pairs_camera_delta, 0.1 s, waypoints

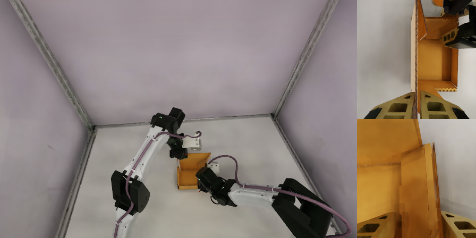R 131 290 882, -10 7 99, 99 9 10, 38. L 27 159 820, 39 62 68, 3 73 -68, 1. Camera 884, -3 -68 -73

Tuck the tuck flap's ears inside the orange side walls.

R: position x=+1 y=+1 z=-1 rotation rx=+0.5 ry=+3.5 rz=-5.1 grip=-7 | L: position x=+0 y=+1 z=+0 rotation rx=-0.4 ry=+0.2 rz=+0.1 grip=-1
